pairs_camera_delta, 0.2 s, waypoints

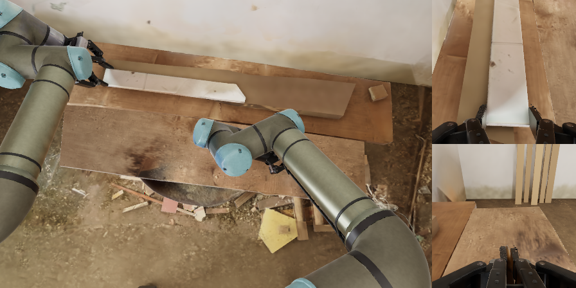R 239 41 951, 88 23 41, -14 96 -25, 8. L -342 -212 997, 51 29 81, -12 96 -26, 55. Camera 973, 0 -26 -97

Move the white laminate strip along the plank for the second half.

R: position x=+1 y=+2 z=+4 rotation rx=-0.1 ry=+0.1 rz=+0.0 grip=-8 | L: position x=+0 y=+0 z=+0 grip=-41
